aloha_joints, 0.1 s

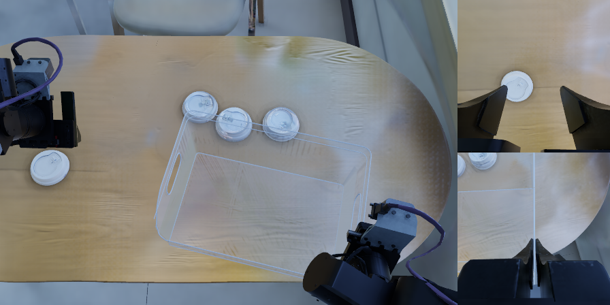R joints 63 54 32 -46 53 68, 184 -203 116, 81 -16 -56, -24 -97 -8, 2. L joints 9 98 68 -26 9 9, 404 353 99, 57 -7 -82, -5 -100 4, 87. Camera 0 10 848, 44 0 -90, 0 -100 0
[0.158, 1.716, 1.185, -0.448, 0.157, 0.151, 1.00, 1.096, 0.935, 0.555, -0.796, 0.920, 1.185, 0.03]

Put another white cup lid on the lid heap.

[0.205, 1.660, 1.096, -0.389, 0.080, 0.093, 1.00, 1.098, 0.942, 0.552, -0.798, 0.914, 1.186, 0.00]
